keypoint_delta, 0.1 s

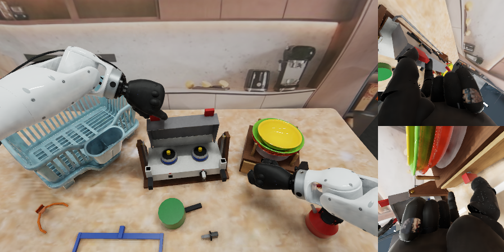R 249 609 380, 20 79 58, 95 -1 -32, 56, tips -21 -119 191, -16 -181 190, -10 -140 106, 3 -137 95, 18 -130 87. L -111 428 469, -1 99 15, 99 0 11, 27, tips -5 135 182, -4 174 179, -15 141 92, 4 140 85, 17 139 82. Camera 692, -1 71 70, 100 1 0

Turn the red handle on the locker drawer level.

R500501514498498504506498500t500500500i500500500 L500500500473500497527500503t499500500i500500500
